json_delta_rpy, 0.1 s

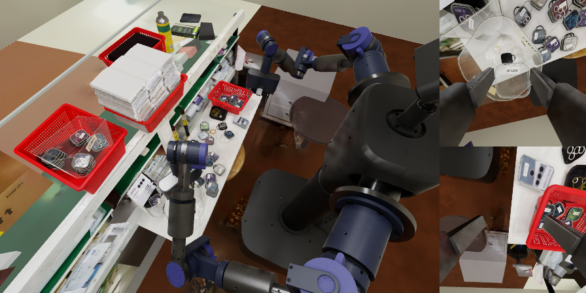R 390 -388 145, 4 0 -100, 99 13 4, 89. L 476 266 216, 1 0 -100, -40 -92 0, 51. Camera 235 488 1030, 21 -48 -85, -92 -40 0

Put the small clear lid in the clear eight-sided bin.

{"left": {"position": {"x": -0.2, "y": 5.8, "z": -0.3}, "grip": 0.44}}
